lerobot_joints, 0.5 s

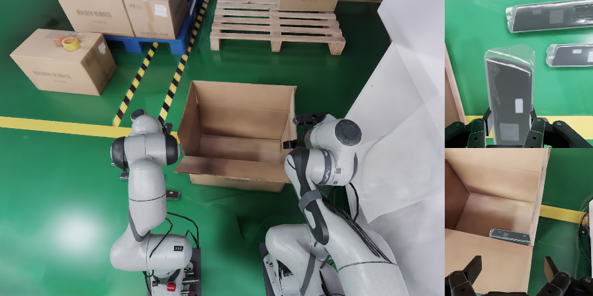R joints -3 -65 -8 -162 -2 127 -9, 349 -300 583, 50 2 -87, 2 -100 -1, 88. L joints -3 47 14 -98 -31 149 -136, 682 363 173, 14 -8 -99, 21 98 -4, 50. Camera -166 18 1354, 56 -2 -83, -6 -100 -2
{"right_j1.pos": -3.2, "right_j2.pos": -64.7, "right_j3.pos": -7.8, "right_j4.pos": -162.2, "right_j5.pos": -2.1, "right_j6.pos": 126.8, "right_j7.pos": -9.4, "right_grip.pos": 99, "left_j1.pos": -2.8, "left_j2.pos": 46.7, "left_j3.pos": 13.8, "left_j4.pos": -98.4, "left_j5.pos": -31.2, "left_j6.pos": 148.7, "left_j7.pos": -136.3, "left_grip.pos": 57}

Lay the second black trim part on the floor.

{"right_j1.pos": -3.2, "right_j2.pos": -64.7, "right_j3.pos": -7.8, "right_j4.pos": -162.2, "right_j5.pos": -2.1, "right_j6.pos": 126.8, "right_j7.pos": -9.4, "right_grip.pos": 100, "left_j1.pos": 1.6, "left_j2.pos": 64.7, "left_j3.pos": 8.1, "left_j4.pos": -86.9, "left_j5.pos": -34.9, "left_j6.pos": 157.6, "left_j7.pos": -131.8, "left_grip.pos": 12}
